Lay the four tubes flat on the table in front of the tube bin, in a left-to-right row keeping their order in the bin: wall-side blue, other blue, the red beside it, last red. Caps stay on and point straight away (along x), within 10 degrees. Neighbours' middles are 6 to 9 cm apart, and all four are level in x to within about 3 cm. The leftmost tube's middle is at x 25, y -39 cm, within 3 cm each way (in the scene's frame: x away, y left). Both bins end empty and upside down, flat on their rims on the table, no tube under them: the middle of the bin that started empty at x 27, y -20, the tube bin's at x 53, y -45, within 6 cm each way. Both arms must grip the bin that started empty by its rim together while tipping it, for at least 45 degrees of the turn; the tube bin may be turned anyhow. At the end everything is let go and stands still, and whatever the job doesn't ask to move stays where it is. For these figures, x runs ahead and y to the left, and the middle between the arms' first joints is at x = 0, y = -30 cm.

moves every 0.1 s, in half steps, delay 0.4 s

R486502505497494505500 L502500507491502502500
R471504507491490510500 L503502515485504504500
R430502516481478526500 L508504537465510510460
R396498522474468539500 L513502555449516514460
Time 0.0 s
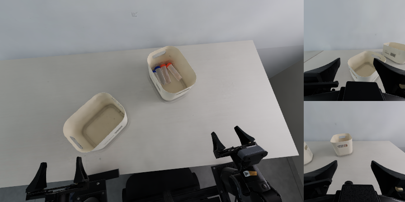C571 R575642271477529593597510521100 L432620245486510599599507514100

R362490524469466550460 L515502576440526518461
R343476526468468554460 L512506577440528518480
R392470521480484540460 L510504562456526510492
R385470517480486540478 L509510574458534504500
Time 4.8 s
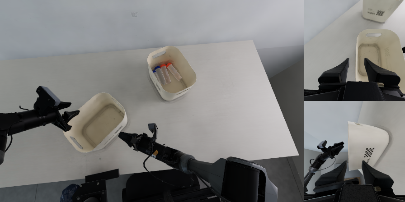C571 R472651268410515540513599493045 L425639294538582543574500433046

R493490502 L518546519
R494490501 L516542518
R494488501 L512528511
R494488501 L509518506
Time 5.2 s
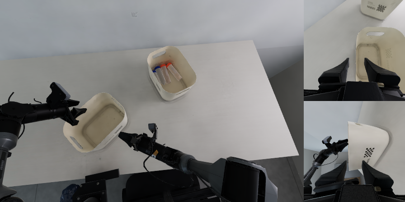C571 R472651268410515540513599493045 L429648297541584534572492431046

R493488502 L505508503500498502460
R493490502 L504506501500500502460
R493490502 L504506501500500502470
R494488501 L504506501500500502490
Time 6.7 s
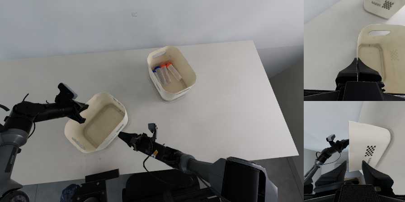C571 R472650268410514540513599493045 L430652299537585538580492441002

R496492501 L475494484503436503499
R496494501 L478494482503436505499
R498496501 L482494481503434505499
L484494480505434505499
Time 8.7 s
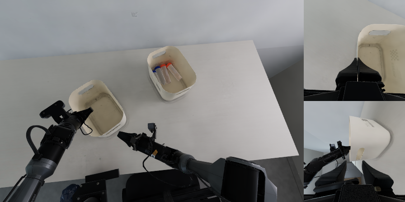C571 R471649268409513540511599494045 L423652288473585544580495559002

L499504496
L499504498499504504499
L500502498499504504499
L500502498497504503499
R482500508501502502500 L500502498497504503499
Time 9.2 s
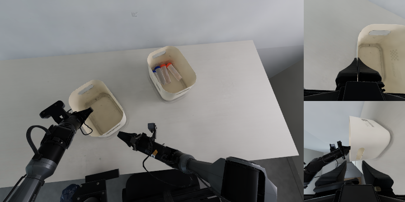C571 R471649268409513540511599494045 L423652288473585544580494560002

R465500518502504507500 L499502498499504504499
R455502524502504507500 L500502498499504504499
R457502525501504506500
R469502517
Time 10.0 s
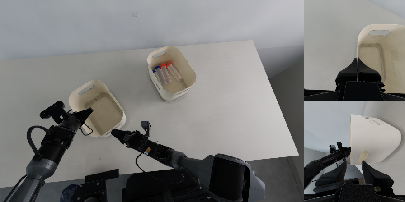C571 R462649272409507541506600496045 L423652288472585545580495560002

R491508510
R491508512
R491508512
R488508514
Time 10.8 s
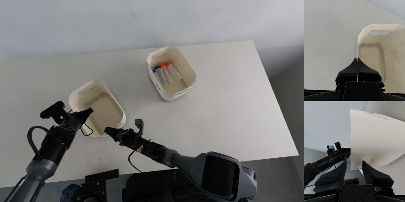C571 R457650273409507541506600495045 L423652288472585545580495559002

R502506509499502496460
R502506507499502498470
R502502509500502498475
R502500509500502498475
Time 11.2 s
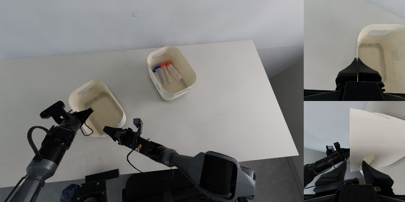C571 R456650274409508541506600495031 L423651288472585545581495559002

R502500509500502498475
R502502509
R502502509
R502500509
R502500509
R502502509
R502502509
R502502509
R502502509
R502500509
R502502509
R502502507
R502500507
R502502507
R502502507
R502502507
R502502507
R502502507
R502502507
R502502507
R502500507
R502500507
R502500507
R504492507503500495490 L500494498501498496499
R504482507506498491490 L500488498504496493499
R512466511512494486490 L505476495509492488499
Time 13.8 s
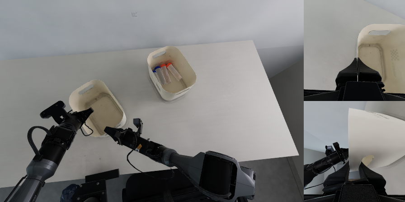C571 R456650274409508541507600495026 L423652288472585545581495559002

R517450516517490481490 L511462497514488483499
R520444517527486476490 L516462494525486475499
R521446515534486471490 L518468492530484468499
R522456512539484466490 L519482488533482465499
R522460512543484465490 L523488489538482462499
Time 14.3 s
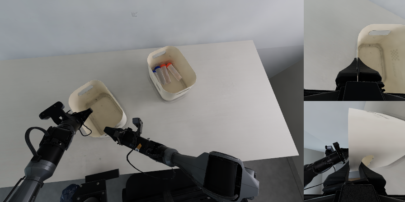C571 R456648274409513538513599497026 L423650287475585546579490561002

R520462511547484466490 L525492492542480463499
R520464511551482467490 L524492494544480463499
R520466511553482470490 L528494496545480466499
R520466509553480470490 L530494497545480466499
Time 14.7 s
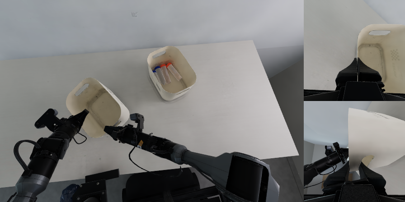C571 R459642274408524531529595513026 L426649284484582556569468565002

R522468510554480472490 L532494497547480466499
R523470508556480472490 L535496498550480465499
R523472508555480476490 L534494502549480469499
R522474510553480478490 L534494504546482470499
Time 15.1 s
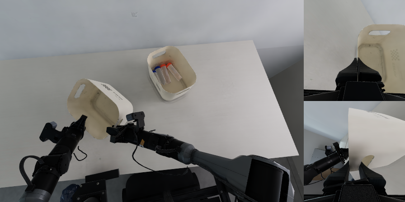C571 R463641273411535528544583536026 L429652281492570571553443563002

R520478509547482485490 L532494506539484475499
R518480509540484487490 L530496505534486477499
R517480508538486489490 L527494507531488481499
R515480506535486490490 L525494506529490480499
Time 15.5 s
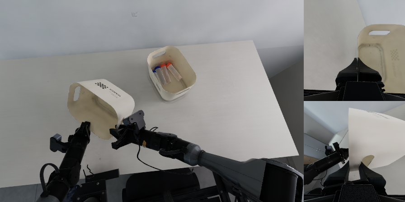C571 R466639273414542527550564559026 L434654280493553585536422551002

R515480506537486491490 L523490499522494487540
R515482506537484491490 L523488491514496491540
R518484500540482489490 L498476483505498497540
R519486490539482491490 L468462480501494502537
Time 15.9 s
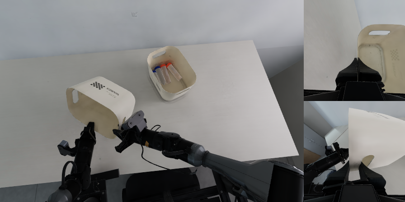C571 R469640273416546528550548573026 L438656280491540591526412540008

R520490484546478489490 L444456468491500520524
R522492485548478489490 L434458457481506535509
R522492487550476489490 L429460454477508546500
R522490487554476490490 L427458453476508550500
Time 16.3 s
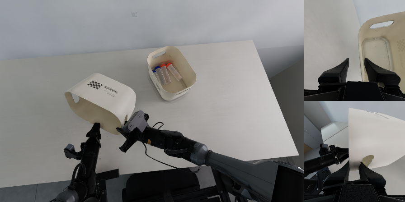C571 R472641275417548530547529583026 L440656275493541591533415541061

R521490489558474491490 L419446460479504553500
R522490493561474494490 L415436461480500555500
R522492495565474495490 L409426459480496555500
R523494499567474496490 L406416456480492555500
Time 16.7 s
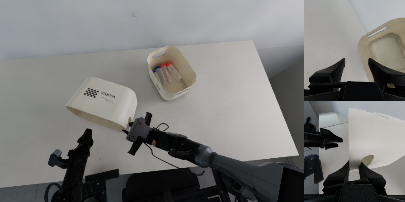C571 R478645274420551532537500593026 L430654265488553584560436549070

R522494501571474497490 L403404450480488555500
R521496505573474497490 L402394445481484553500
R517500504573474497490 L410390445484482548500
R517504504573474495490 L421390446488480542500
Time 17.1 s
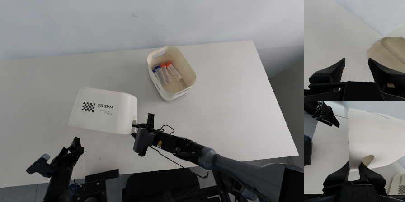C571 R483649274420548535520466592026 L417648257472561574580472553070

R516502504573474495490 L437400454494480532500
R515500506571474497490 L448408461500480525500
R514498503571474497490 L463424475507484514500
R511496498571474497490 L475436486512486509500
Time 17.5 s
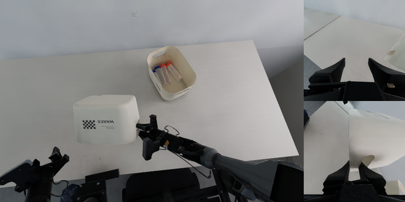C571 R488653275417541538501432573026 L403636247451562562583510555070

R508494494569472494490 L486448497518488502500
R506492493567472494490 L493456502524486495500
R504488491557476495490 L494460507524488495500
R503486488548478497490 L494460507524488494500
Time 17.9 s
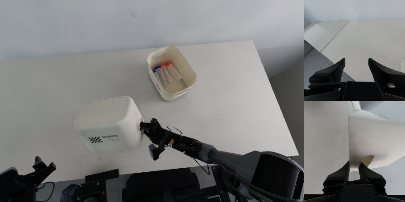C571 R491657277414533540484410540026 L397628240440559554578529555070

R499482487533484502490 L496458509526488494500
R499484487520488503490 L498458510526488494500
R499490487507492506514 L498460510526488494500
R501496488501496506505 L496460509526488494500
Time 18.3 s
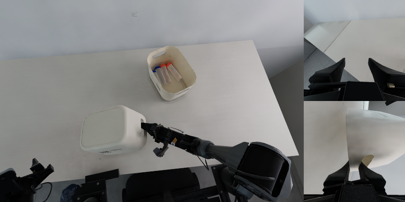C571 R492658278411527537472404503026 L396628240439559553578530555070

R505514489492498498500 L496460509526488494500
R511534488484500490500 L496460509526488494500
R515550489477502484500 L498460510526488494500
R519558488472502481500 L498460510526488494500
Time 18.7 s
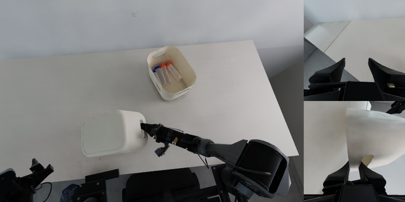C571 R492657278410524536472404492034 L396628240439559553577530556070

R519560488472502479500 L498460510526488494500
R517558488472502479500 L496460509526488494500
R515554489474504481500 L496462509524490494500
R513550491473504483500 L498462510524490494500
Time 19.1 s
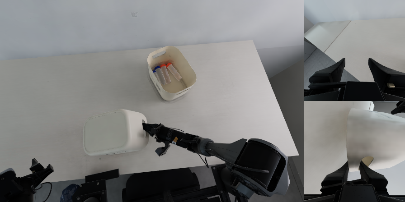C571 R494662278412533536464407498031 L396628240439559553577530556070

R510538492478504488500 L498460510526490494500
R506528491482504491500 L497460512527488492500
R502514490488502497500 L497460512527488492500
R498504491491502502500 L497460512526488494500
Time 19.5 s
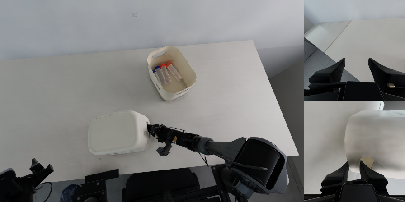C571 R498672278418548533452413508031 L396628240439559553578531555070

R496500491493500504500 L498462510526488494500
R496498491493500504500 L496462509527488492500
R494498490493500504500 L496462509527488492500
R494496492493502504500 L498462510526490494500
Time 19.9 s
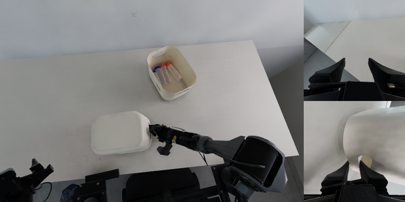C571 R499675278422554531448416513031 L396628240439559553577531555070

R494496492493502504500 L497460512526488494500
R494496492493502504500 L497460512526488494500
R494496490493500504500 L498462510527488492500
R494496490493500504500 L498462510526488494500
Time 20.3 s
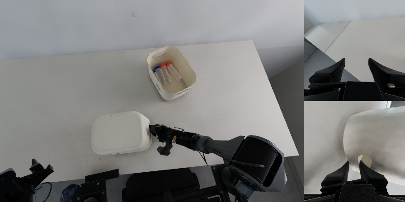C571 R499675277422554531447416513031 L396628240439559553578531555070

R494496490493502504500 L498462510526490494500
R494496492495502505500 L498462510527488492500
R494494492494502507500 L498462510526490494500
R494494490494500507500 L498462510527488492500
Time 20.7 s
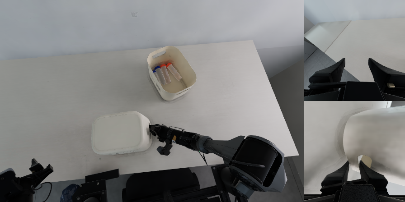C571 R499676277422554531447416513031 L396627240439559553577531556070

R494494490495500505500 L498462510527488492500
R494496490495500505500 L497462512527488492500
R494496492494502507500 L497462512526488494500
R494494492494502507500 L498462510526488494500
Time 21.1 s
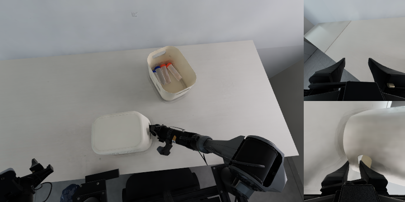C571 R499676277422554531447416513031 L396627240439559553577531555070

R494494490495500505500 L498462510527488492500
R494494490494500507500 L498464510525490492500
R494494492494500507500 L498464510524490494500
R494494492494502507500 L498462510526490494500
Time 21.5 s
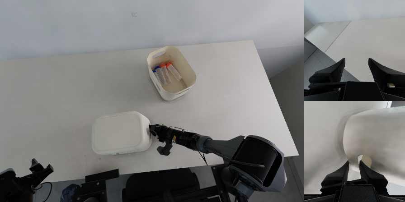C571 R499676277422555531447416513031 L396627240439559553577531556070

R494494492494502507500 L498462510527488492500
R494494492494502507500 L496460509526488494500
R494494490494500507500 L497460512526488494500
R503492486494500507500 L497462512526488494500
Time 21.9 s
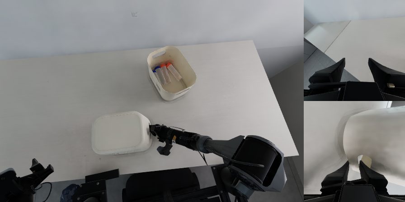C571 R499676277422555531447416513031 L396628240439559553578531555070

R514494485495500505500 L496462509526488494500
R529496480495500503500 L496462509526488494500
R539496475 L496462509526488494500
R542492473 L498462510527488492500
R537488474 L498462510526488494500
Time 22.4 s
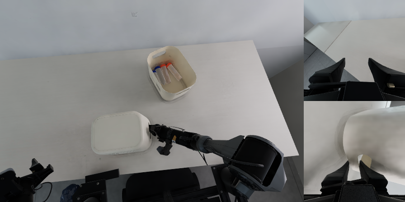C571 R499676277421554531448416514031 L396627240439559553577531556070

R522456518487520509500 L498462510526490494500
R508426560476542515500 L498462510526488494500
R503412591464558520507 L498464510524490494500
R502414603457566523508 L498464510527488492500
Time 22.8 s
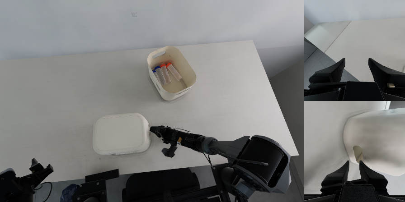C571 R505675275421553531449416515031 L396627240439559553577530556070

R506424600453568526505 L498464510525488492500
R510432593450568527500 L498464510527490492500
R514438586450566529500 L498464510527488492500
R516442580450566529500 L498462510527488492500
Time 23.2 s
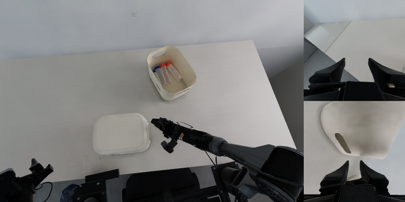C571 R505660290427551546466415540038 L396627240438559553577531555070

R519448573449564531500 L497462512527488492500
R521452567447562530500 L498462510526490494500
R522456561447562532500 L498462510526490494500
R523460557449562533500 L497460512526490494500
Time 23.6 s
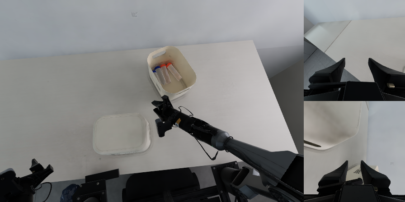C571 R506650305439554557497426567038 L396628239439559552577530556070

R526470554447562532500 L497460512526488494500
R527480552447562532500 L497460512528488494500
R528492546445560530500 L495460511529488493500
R527496542445560530500 L498462510526488494500
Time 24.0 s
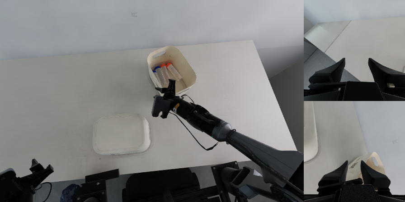C571 R509642315448559562529444578038 L396628239439559553578531555070

R529504540446560528500 L497462512526490494500
R530510538446562528500 L497462512527488492500
R532518537444562526500 L497462512526490494500
R533526533445562524500 L497462512526490494500
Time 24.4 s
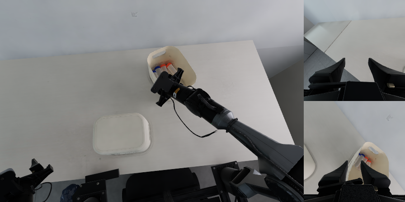C571 R513639324459568560561472574038 L396628239439559552577531555070

R536536531446562520500 L497462512526490494500
R537542527446562518500 L497462512527488492500
R538548524451556515500 L497460512529488493500
R537550519454552511500 L497462512529488493500
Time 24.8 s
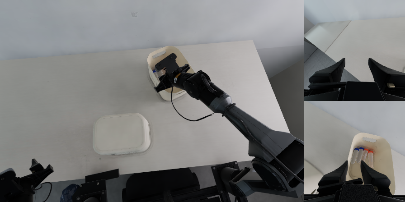C571 R518640333469581551587503549038 L396628239439559552577531555070

R530548513463542509500 L499462512529488493500
R526544511468536507500 L497462512527488492500
R517534504476526505500 L497462512527488492500
R512526501483518502500 L497462512526488494500
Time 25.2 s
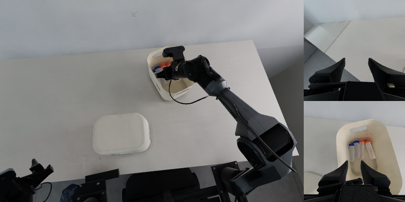C571 R523646338476589539596517521038 L396628239439559552577531555070

R505516497489512502500 L497462512526490494500
R501508494494508501500 L498462510526488494500
R501502494496506501500 L498462510526490494500
R501502494 L498462510527488492500
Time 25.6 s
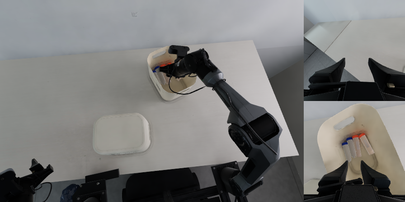C571 R527653340479593530598521503038 L396627240439559553577530556070

R501502494 L498462510526490494500
R501500494 L497462512527490492500
R501500494 L497462512527488492500
R501502494 L497462512526488494500
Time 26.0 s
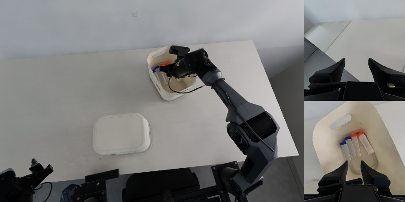C571 R527653340480593529598521502038 L396627240439559553577531555070

R501502494 L497460512528488494500
R501500494 L497460512526490494500
R499502494 L498462510526490494500
R501502494 L497462512526490494500
